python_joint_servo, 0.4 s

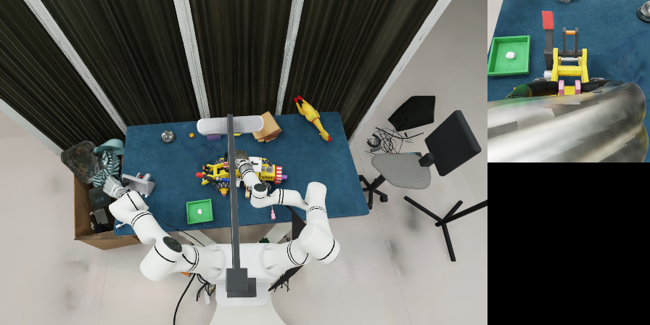R joints 57 -115 56 -95 169 -68 104, 446 57 156, -1 72 -70, 100 1 0, 24, tips -6 91 120, -20 114 148, -18 82 83, -33 77 73, -53 77 67. L joints -50 -90 27 -54 -14 47 -27, 458 568 31, 64 -26 -72, 37 93 0, 18, tips -5 95 133, 14 112 158, 19 77 104, 39 77 99, 54 76 80. Camera -154 7 1356, 45 -3 -89, -6 -100 0
right.servo_j([0.995, -2.011, 0.975, -1.664, 2.951, -1.182, 1.818])
right.gripper.move(0.024)
right.move_thumb(-0.006, 0.091, 0.120)
right.move_index(-0.020, 0.114, 0.148)
right.move_middle(-0.018, 0.082, 0.083)
right.move_ring(-0.033, 0.077, 0.073)
right.move_little(-0.053, 0.077, 0.067)
left.servo_j([-0.872, -1.577, 0.479, -0.937, -0.249, 0.817, -0.471])
left.gripper.move(0.018)
left.move_thumb(-0.005, 0.095, 0.133)
left.move_index(0.014, 0.112, 0.158)
left.move_middle(0.019, 0.077, 0.104)
left.move_ring(0.039, 0.077, 0.099)
left.move_little(0.054, 0.076, 0.080)

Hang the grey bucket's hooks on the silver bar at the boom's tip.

right.gripper.move(0.000)
right.move_thumb(-0.006, 0.091, 0.121)
right.move_index(-0.020, 0.113, 0.147)
left.servo_j([-0.868, -1.588, 0.473, -0.927, -0.257, 0.824, -0.472])
left.gripper.move(0.000)
left.move_thumb(-0.006, 0.099, 0.127)
left.move_index(0.014, 0.104, 0.154)
